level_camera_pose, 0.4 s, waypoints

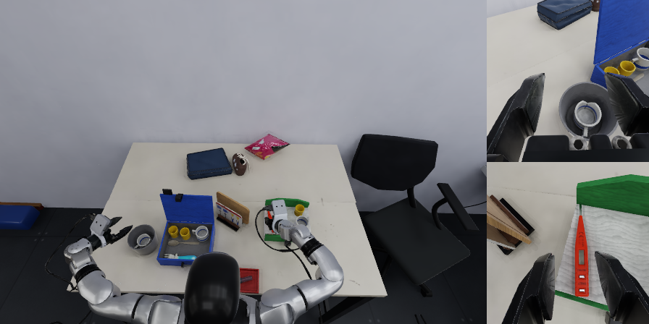R 125 891 474, -21 71 67, 97 8 22, 40. L -425 827 417, 49 37 79, 85 0 -53, 57. Camera 1008, 1 75 66, 100 -1 0
R531723369479571567597508522040 L394707354549537579585500447057

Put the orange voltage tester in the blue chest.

R533734373488582556598501519041 L394707354549537579585500447056
